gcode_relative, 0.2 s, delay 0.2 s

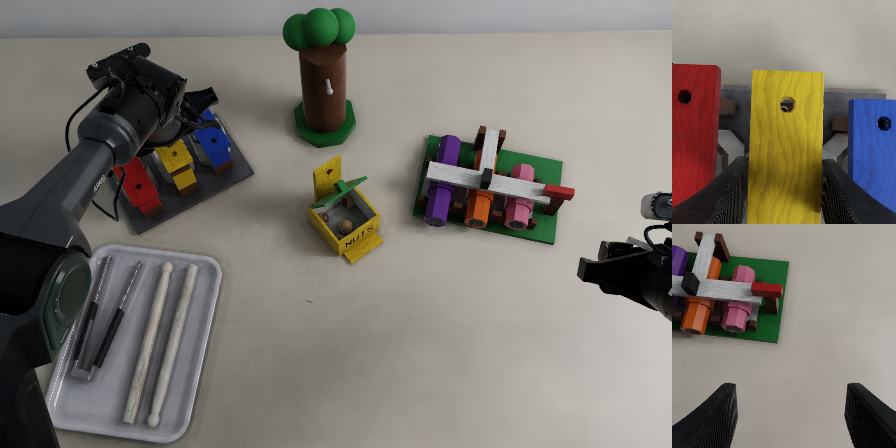R 248 -331 220, 63 -6 -78, -11 -99 -2, 58. L 477 247 114, 34 21 -92, 52 -85 0, 38. Camera -2 1 856, 41 0 -91, 0 -100 0

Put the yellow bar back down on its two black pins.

T1 G91 G1 X0.0 Y0.0 Z0.0 A0.0 B0.0 C0.0 S58.1
T2 G91 G1 X-2.0 Y0.4 Z-1.6 A0.0 B0.0 C-0.3 S27.1
